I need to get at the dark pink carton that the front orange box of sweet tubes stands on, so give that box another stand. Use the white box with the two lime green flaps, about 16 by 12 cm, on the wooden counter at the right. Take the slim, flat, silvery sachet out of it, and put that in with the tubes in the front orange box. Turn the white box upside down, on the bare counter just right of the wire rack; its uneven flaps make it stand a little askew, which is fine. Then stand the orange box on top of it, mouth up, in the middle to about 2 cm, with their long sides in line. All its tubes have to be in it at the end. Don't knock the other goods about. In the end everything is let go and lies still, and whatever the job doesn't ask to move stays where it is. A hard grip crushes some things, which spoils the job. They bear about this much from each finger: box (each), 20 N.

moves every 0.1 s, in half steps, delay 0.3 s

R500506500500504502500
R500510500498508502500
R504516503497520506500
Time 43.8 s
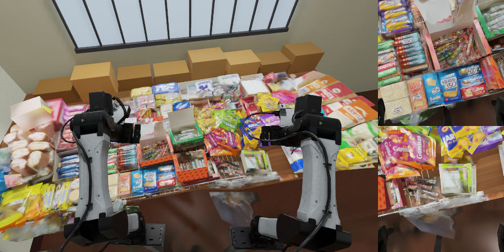C551 R580643346500587550600500499098 L440641352501586551600500499098

R505518505499530508500
R512534510498546512493
R516544513495556515493
R521562518493576519490
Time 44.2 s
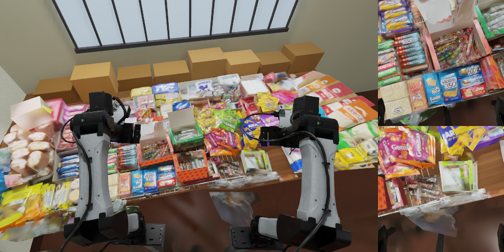C551 R579645346501588548600502495098 L440641352501586551600500499098

R524574524492592523493
R525586529489604527490
R525590529491608529493
R525588531493610527490
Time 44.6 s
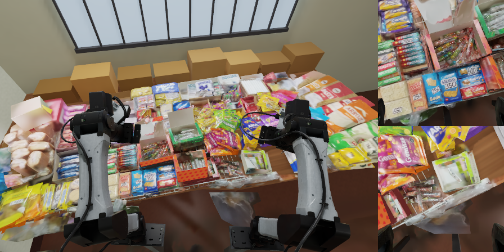C551 R581654350507589544594508468087 L440641352501586551600500499098

R523586530495608528493
R523586530493608527489
R523588530493608527492
R526582537496608526490
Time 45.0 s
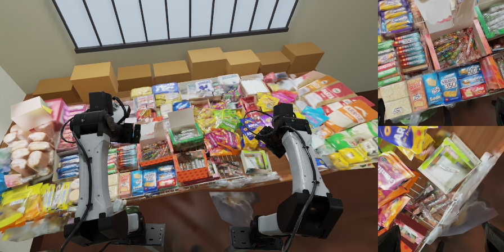C551 R583669356514594532566515426074 L440641352501586551600500499098

R527576541498608526493
R527574541498608526490
R529570544500608524492
R527578545500608526489
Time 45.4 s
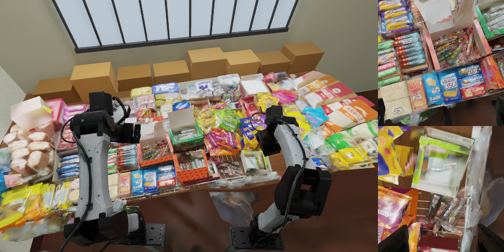C551 R585684363514597518519515403059 L440641352501586551600500499098

R523586545499606528493
R517598529496586524494
R512602514493566517500
R509586506494538509500
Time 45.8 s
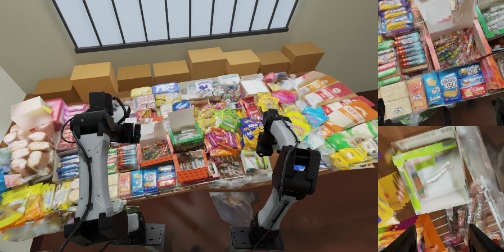C551 R589700369509599506467509406045 L440641352501586551600500499098

R507578495493518505500
R507560493496508501500
R507550495
R506530501500502500500
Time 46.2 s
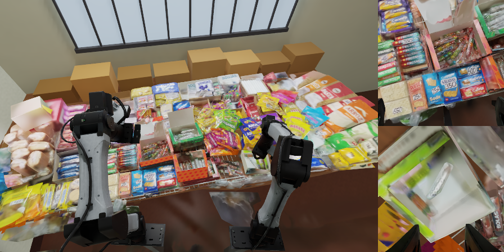C551 R591717373503600501441503420041 L440641352501586551600500499098

R507514507504502501500
R505506505
R504504501
R505504497
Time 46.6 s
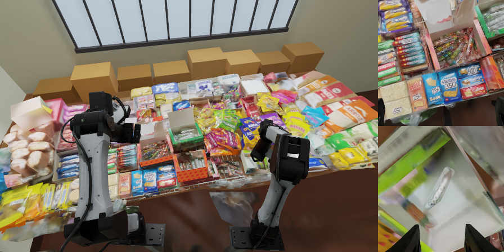C551 R591722373504600502440504420041 L440641352501586551600500499098

R504504499
R504504499
R504504499
R504504499
R504504499
R502504498
R500504498
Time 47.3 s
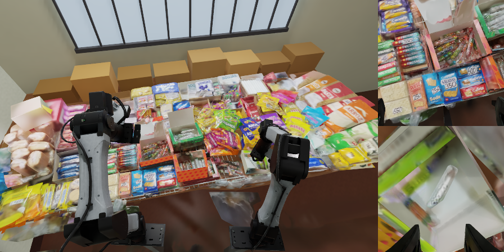C551 R591722374503600503440505420041 L440641352501586551600500499098

R500504498
hold
hold
hold
hold
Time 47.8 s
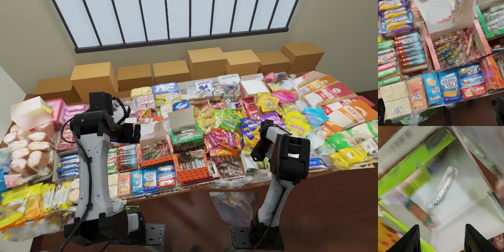C551 R592722374503600503440505420041 L440641352501586551600500499098

hold
R500504500
R502508500
R504518499498502500500
R505528497496504501500
R505540497496506501500
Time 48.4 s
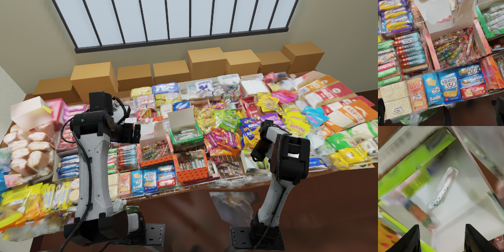C551 R592722374503600503440505420041 L440641352501586551600500499098

R504550499496506501500
R501552496496504501500
R501550496
R500540498
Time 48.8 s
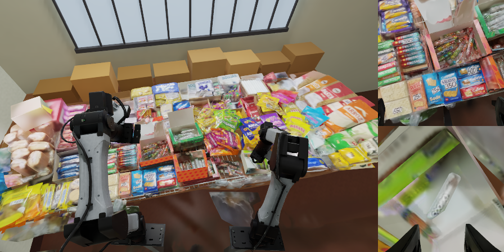C551 R593728374503600502438503421041 L440641352501586551600500499098

R500532500
R500520502
R497512504
R497506504
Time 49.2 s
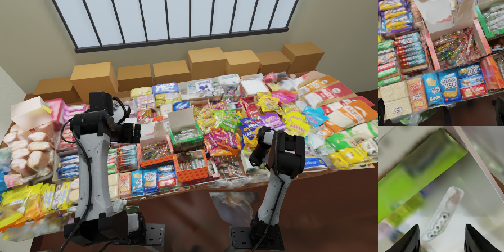C551 R593736374502600501438502422041 L440641352501586551600500499098

R499502504
R499498504
R499498504
R499498504
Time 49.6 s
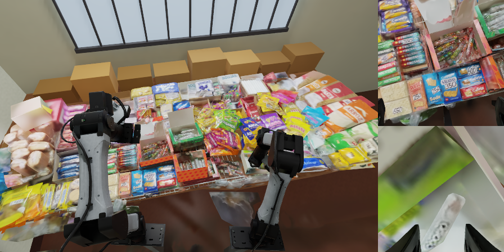C551 R593739373502600500437501422041 L440641352501586551600500499098

R499498504
R499498504
R499498504
R499498504
R499498504
R499498504
R499498504
R499498504
R497502506504498501500
R497506506
R498512502
R497516495
R495514493498498500495
R497508493498498500495
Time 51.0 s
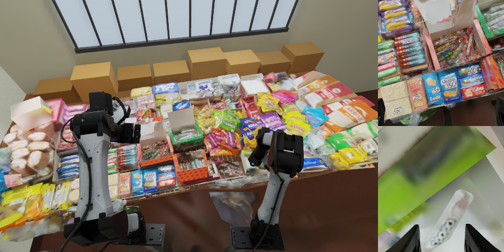C551 R593739375502600503437504422041 L440641352501586551600500499098

R497504493498498500490
R499504496498498498490
R500504498500498498490
R499504494498498498490
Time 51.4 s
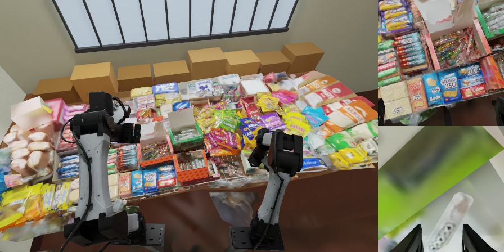C551 R593740375502600502437503422035 L440641352501586551600500499098

R499504492498498498490
R500504490496500499490
R502504490496500499491
R501504492498500500491
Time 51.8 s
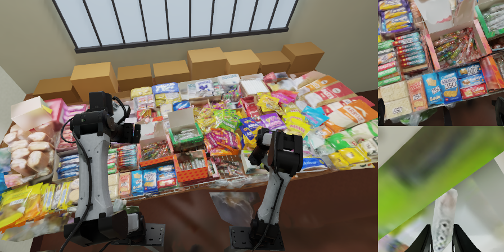C551 R593740376502600503437504422020 L440641352501586551600500499098

R501504494498500500495
R499504492496500499495
R500488500500500498495
R504472511507500497505
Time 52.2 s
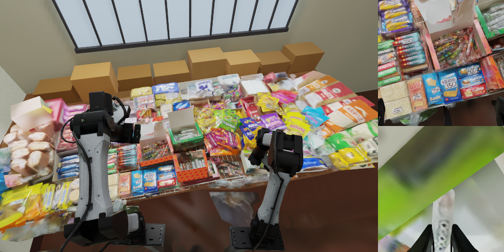C551 R593740376502600503437504422018 L440641352501586551600500499098

R506456513507500497500
R507440517509500495500
R500440510507482497500
R496442510509466497500
R492452509508452499500
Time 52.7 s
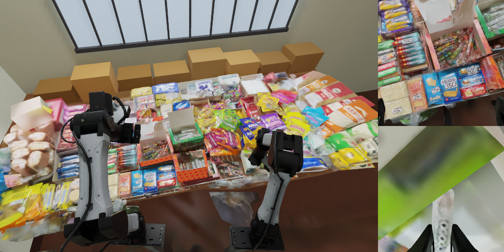C551 R593740374502600502437503422018 L440641352501586551600500499098

R488458508508446499500
R489460514508450499500
R489458518510458500500
R493466519510472500500
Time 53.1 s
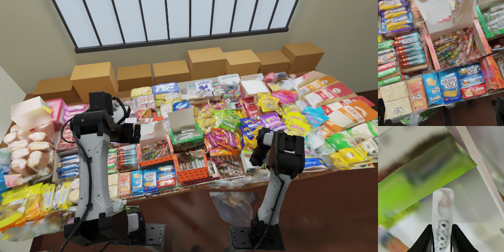C551 R592737372503600500448501414018 L440641352501586551600500499098

R497476516508484501500
R499476518510492502500
R498474522510496502500
R498472522510496502500
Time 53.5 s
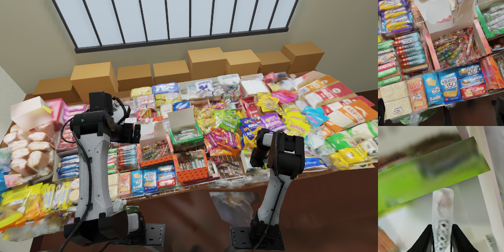C551 R591737370503600499465500406018 L440641352501586551600500499098

R500472524510498502500
R500472524512498502500
R500472524512498502500
R498472524510498502500
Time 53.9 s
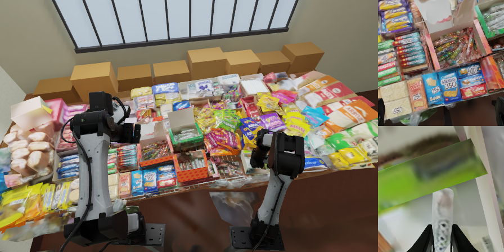C551 R591738369503600498466499406018 L440641352501586551600500499098

R498474522510498502500
R501482518508500501500
R502488514
R500494510
R499496506
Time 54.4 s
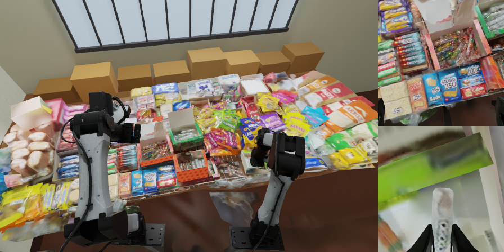C551 R590735371502600501467502406018 L440641352501586551600500499098

hold
hold
hold
R503490507502500498500
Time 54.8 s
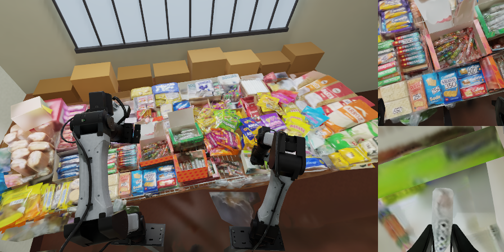C551 R590734372501600503467503406018 L440641352501586551600500499098

R506480513
R506466513505500497500
R505458509
R502448500
R504442501
R482430499502496498500
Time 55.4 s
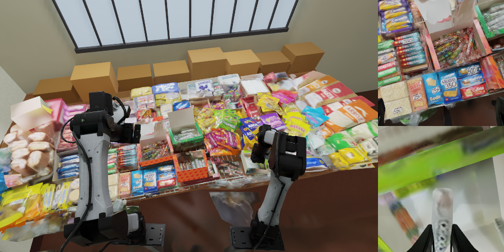C551 R591730374502600505467505406018 L440641352501586551600500499098

R462418499502490498500
R424420493500480498500
R398430491500474498500
R385442484498472498500
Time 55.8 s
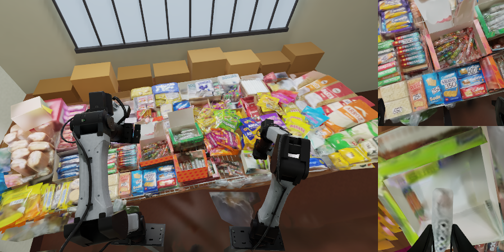C551 R589720374502600505468505405018 L440641352501586551600500499098

R385446482496472497500
R387446485498474498500
R389446485500476498500
R387458483496476497500
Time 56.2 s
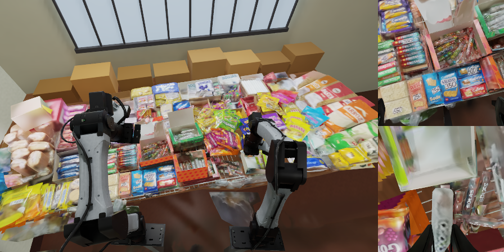C551 R569705371501600505488505401018 L440641352501586551600500499098

R385472482494478497500
R381482482494478497500
R380490479492480497500
R380502479490482496500
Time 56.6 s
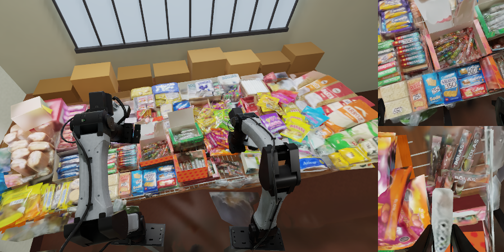C551 R550697368500600505504505400018 L440641352501586551600500499098

R377516481489482494500
R378526479489484494500
R377530481491484494500
R386532480491486494500
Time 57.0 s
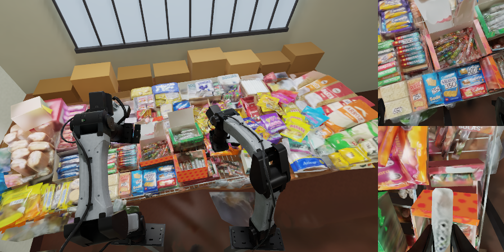C551 R528690365498600506521506402018 L440641352501586551600500499098

R394534482491486492500
R420548484491490492500
R441558488491492492500
R476572488488498490500
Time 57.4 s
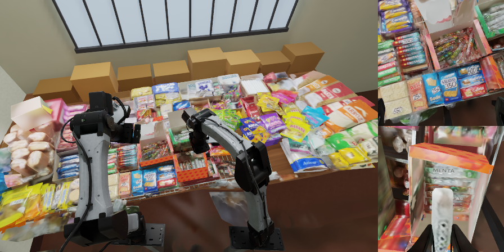C551 R506689362497600504534505406018 L440641352501586551600500499098

R498582489488502488500
R509566495492504490500
R513552496493504493500
R513542496493504493500
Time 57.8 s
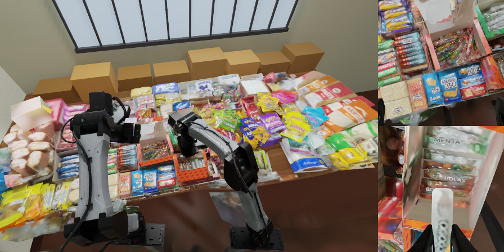C551 R496693359498600503540504409018 L440641352501586551600500499098

R513536494493504493500
R513534494493504493500
R513534494493504493500
R511532496493504493500
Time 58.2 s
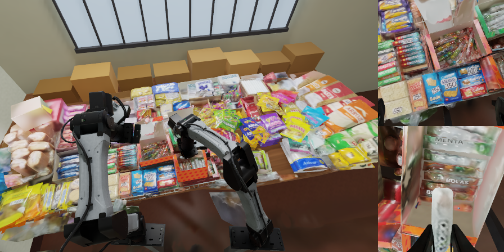C551 R496696359498600503540503409018 L440641352501586551600500499098

R511532496493504493500
R511528498493504493500
R509526497495502493500
R508522499495502495500
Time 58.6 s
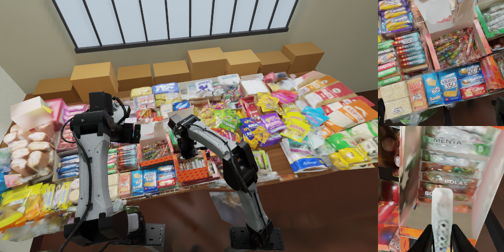C551 R496696359499600502540503408018 L440641352501586551600500499098

R506514501
R504506503
hold
hold
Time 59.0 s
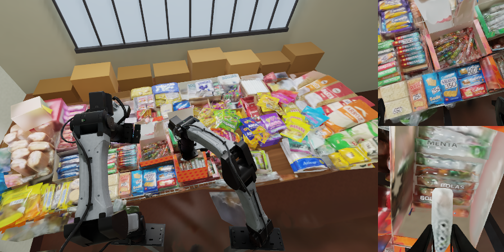C551 R497700358501600499539499408018 L440641352501586551600500499098

hold
R502502502
R503506505
R510526504
R512544502496500497500
R513554498497500495500
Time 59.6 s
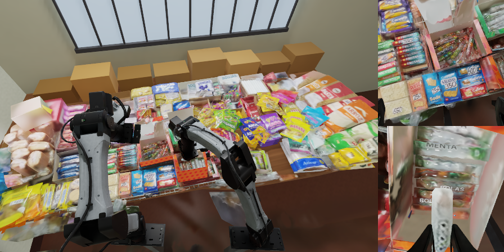C551 R497700358501600499539499408018 L440641352501586551600500499098

R509558497
R507560495
R507560495
R505552497
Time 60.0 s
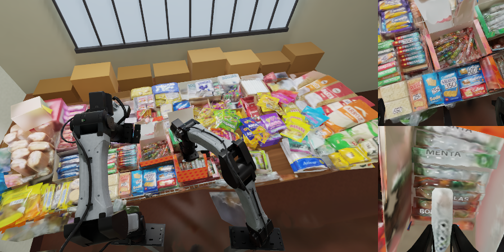C551 R498707360501600499537499407018 L440641352501586551600500499098

R505546497
R500528498500498500500
R496514499
R496504499
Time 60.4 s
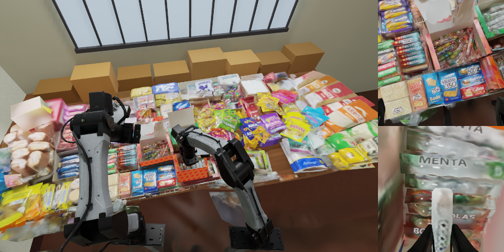C551 R498716359502600499537498407018 L440641352501586551600500499098

R498504500
R496502499502498502514
R496500499502498502513
R498500498500498500507
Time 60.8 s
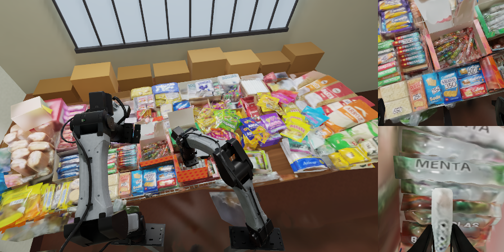C551 R498719359502600499537498407018 L440641352501586551600500499098

hold
hold
hold
hold
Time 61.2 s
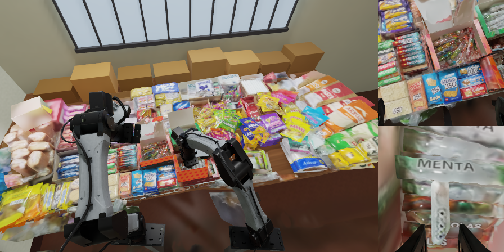C551 R498719360501600500537499407030 L440641352501586551600500499098

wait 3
R493480505504498503500
R486460510507498507500
R486444512509498508500
R486426512509498508500
R488406512511498508500
R485390514512498510500
R495370515514494511500
R506358513515490509500
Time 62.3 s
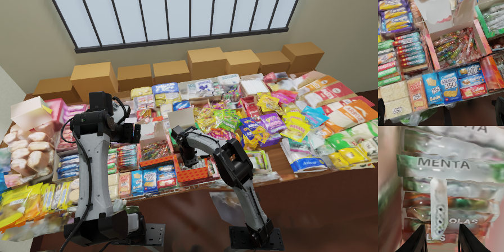C551 R498717359502600499537498407030 L440641352501586551600500499098

R559386498517462497505
R610420488519436485505
R647454483518422477506
R652476488518416477500
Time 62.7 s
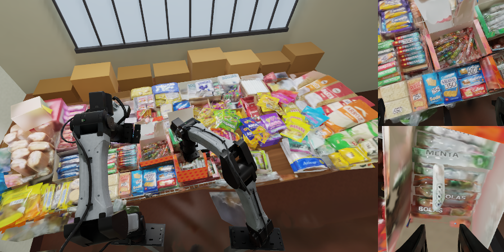C551 R499702359501600500541500409032 L440641352501586551600500499098

R647490493518414479500
R645498497518414479500
R639506504516416478500
R637514505514416478500
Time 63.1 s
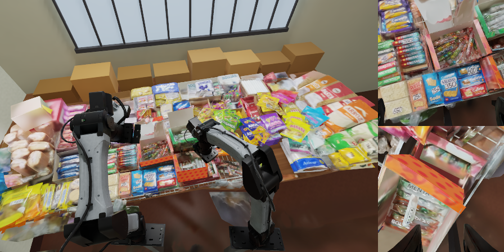C551 R521696355508599509569501428038 L440641352501586551600500499098

R630522508514418480500
R624526509512418480500
R616526512511418482500
R607528512511420484500
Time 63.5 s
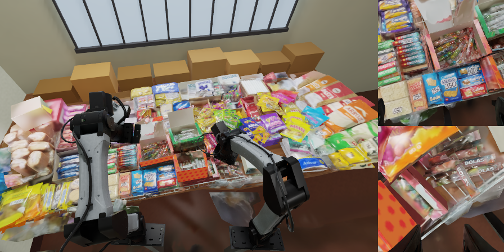C551 R544700355509597521591501457038 L440641352501586551600500499098

R595538512510426488500
R585550511508432491500
R557554512503454494500
R534560514500474498500
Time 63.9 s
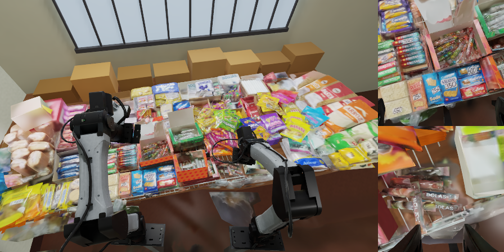C551 R569708359510594533599493492038 L440641352501586551600500499098

R510556514500488502500
R506546513
R498530510
R497520508501500506500
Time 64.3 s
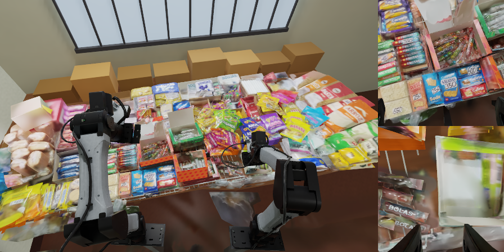C551 R578716362508593537599489507038 L440641352501586551600500499098

R495510505
R495506503
R494506497
R494504497
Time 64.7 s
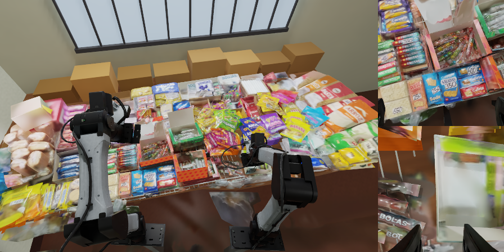C551 R579721364508593537599489508038 L440641352501586551600500499098

R494504497
R494504499
R496502499
hold
hold
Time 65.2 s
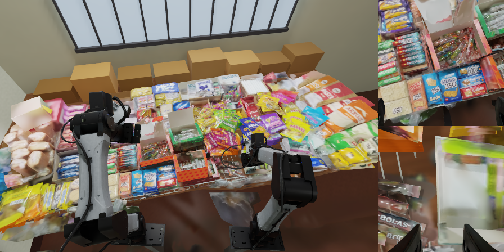C551 R578721364507593537599489508038 L440641352501586551600500499098

hold
hold
hold
R500508500
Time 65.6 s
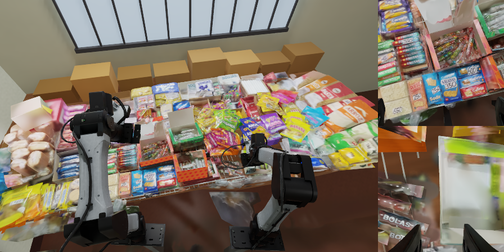C551 R578721364505593537599491508038 L440641352501586551600500499098

R500512500
R497526504
R495534507496500499500
R497538520498500500500
R497534532502498498500
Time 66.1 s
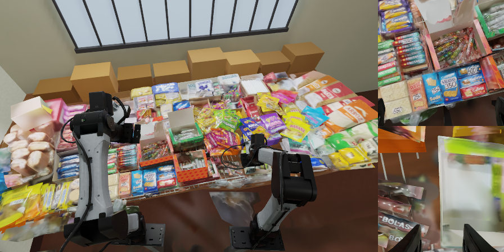C551 R578723364505592538599491508038 L440641352501586551600500499098

R497528538
R497520538504498499500
R498508536507498497500
R499500532509498497500
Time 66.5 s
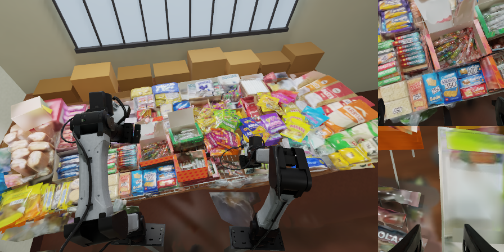C551 R578731366505593536599492507038 L440641352501586551600500499098

R497492528507498497478
R496490522504498499478
R496488522504498499490
R497488520
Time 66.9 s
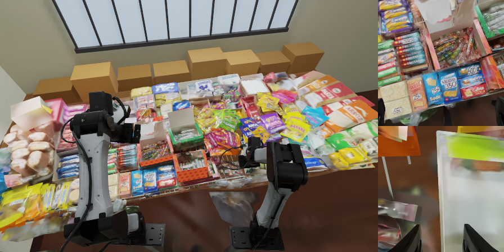C551 R578735368505593537599492507033 L440641352501586551600500499098

R497488520
R497488520
R495490515504498499489
R497496508502498498489
